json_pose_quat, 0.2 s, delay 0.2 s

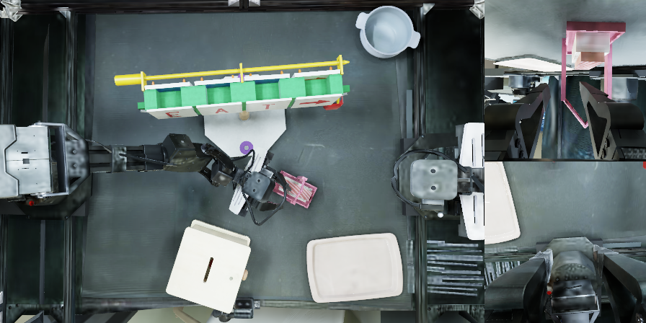R -5 -295 308, 0 23 -97, 100 -1 0, 37. L -46 -91 68, -40 -81 -43, 90 -43 -2, 34. Camera 4 -9 862, 4 1 -100, 0 -100 -1
{"right": {"position": [-0.005, -0.295, 0.308], "rotation": [0.083, -0.706, -0.699, -0.082], "gripper": 0.037}, "left": {"position": [-0.046, -0.091, 0.068], "rotation": [0.278, 0.713, 0.454, -0.456], "gripper": 0.034}}

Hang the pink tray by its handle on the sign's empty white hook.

{"right": {"rotation": [0.083, -0.707, -0.698, -0.082], "gripper": 0.038}, "left": {"position": [-0.050, -0.103, 0.062], "rotation": [0.280, 0.715, 0.452, -0.454]}}
